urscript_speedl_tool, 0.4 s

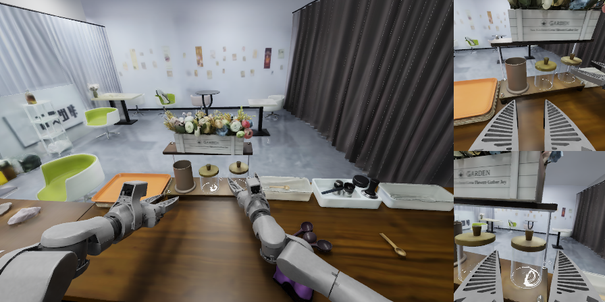R 56 472 659, -17 5 98, 98 -7 18, 110. L -219 449 503, 23 44 87, 97 0 -25, 52. Base. Camera 609, -1 46 89, 100 2 0

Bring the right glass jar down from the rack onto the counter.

speedl(in_tool([-0.021, -0.001, -0.005, -0.12, 0.00, 0.19]), a=5) # right
rq_move(19) # right
speedl(in_tool([0.000, 0.000, 0.000, 0.00, 0.00, 0.00]), a=5) # left
rq_move(144) # left
set_base([0.000, 0.000, 0.000])
